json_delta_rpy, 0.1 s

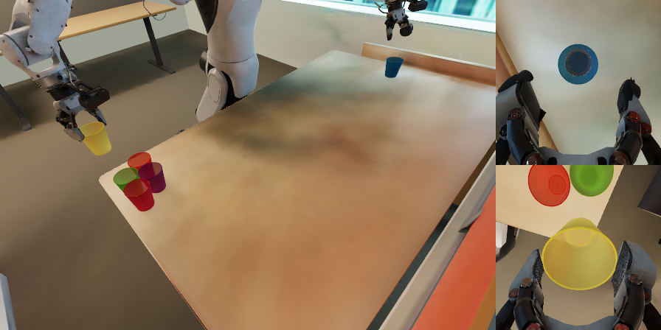R 186 -713 211, 24 9 -97, 35 -94 0, 80. L 471 582 181, 47 -18 -87, -35 -94 1, 87. Camera 985 -779 616, -59 46 -67, 67 74 -8

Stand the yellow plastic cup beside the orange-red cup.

{"right": {"position": {"x": -0.1, "y": -0.5, "z": -4.0}, "grip": 0.58}, "left": {"position": {"x": 0.5, "y": -0.1, "z": -2.5}, "rotation": {"roll": -0.1, "pitch": -0.1, "yaw": -0.1}, "grip": 0.80}}
